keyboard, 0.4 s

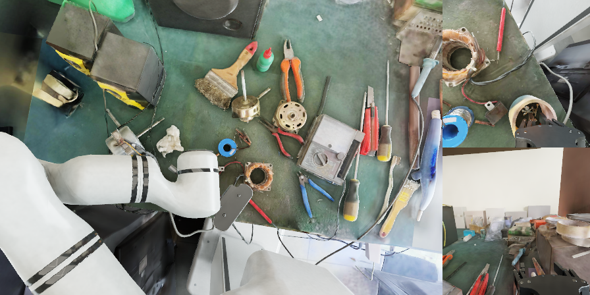R 599 544 1, 6 27 96, 100 0 -6, 64. L -67 657 -81, -13 98 -17, -62 -21 -76, 18. Camera 692, 2 100 4, 100 -2 0

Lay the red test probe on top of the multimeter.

L> d22 r45 w1 i1 l1
